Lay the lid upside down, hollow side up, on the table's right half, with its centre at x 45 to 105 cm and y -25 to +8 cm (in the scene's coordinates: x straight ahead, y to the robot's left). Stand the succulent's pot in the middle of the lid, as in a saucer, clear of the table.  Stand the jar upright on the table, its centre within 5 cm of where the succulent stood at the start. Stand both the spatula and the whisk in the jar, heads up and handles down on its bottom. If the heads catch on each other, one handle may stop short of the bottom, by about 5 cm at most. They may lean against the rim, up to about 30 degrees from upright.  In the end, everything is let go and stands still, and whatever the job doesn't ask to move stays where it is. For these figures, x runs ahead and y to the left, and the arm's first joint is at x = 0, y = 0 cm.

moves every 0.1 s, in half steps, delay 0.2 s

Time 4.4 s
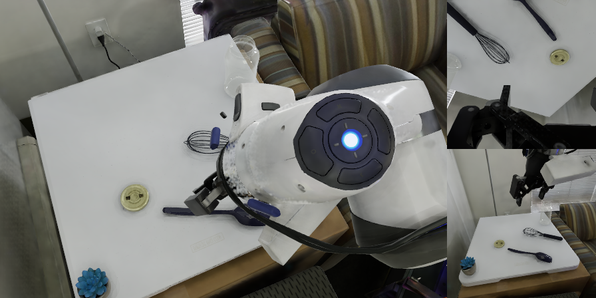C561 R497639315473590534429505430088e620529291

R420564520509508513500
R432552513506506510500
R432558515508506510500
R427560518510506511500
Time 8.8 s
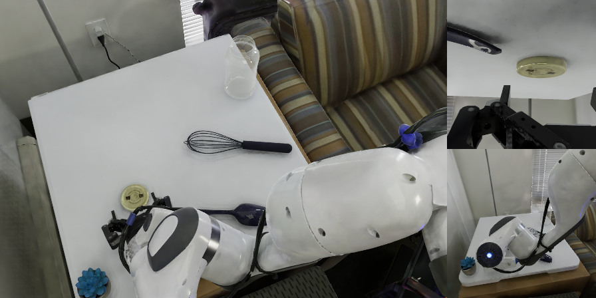C561 R449707331464559572411500455088e567599289

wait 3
R502506515500500500492
R500510529500500500492
R500512529500500500494
R495520528
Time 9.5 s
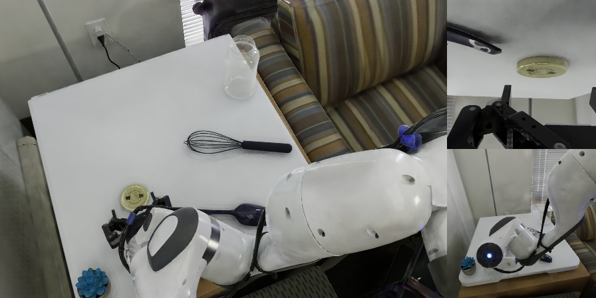C561 R449708332464559572411500455083e567600289

R490526520
R487530517
R488530515
R486528515
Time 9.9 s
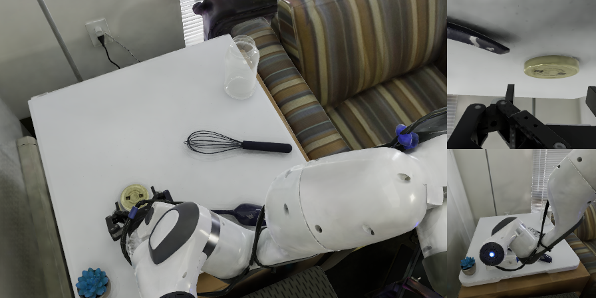C561 R449709336464558574410501456080e567602290

R486524513
R486522513
R486522513497496497500
R487518511497496497500
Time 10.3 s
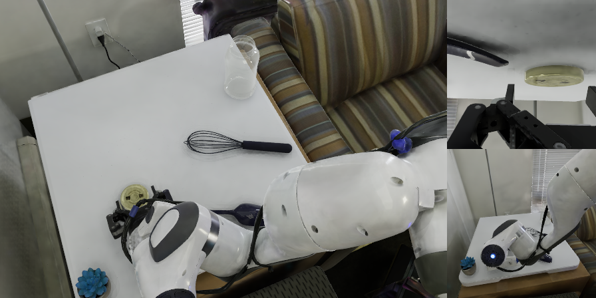C561 R448712337464557574410500457080e567607291

R490516508495496497500
R491512504495496495500
R493510502495496495500
R494508500495496495500
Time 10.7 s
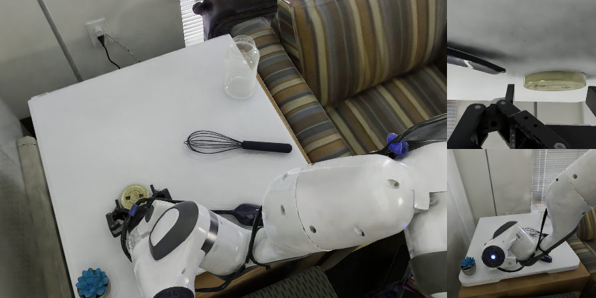C561 R447714339464557574410499457080e567610292

R496508501495496495500
R498508499495496497500
R501508498495498497500
R501506498
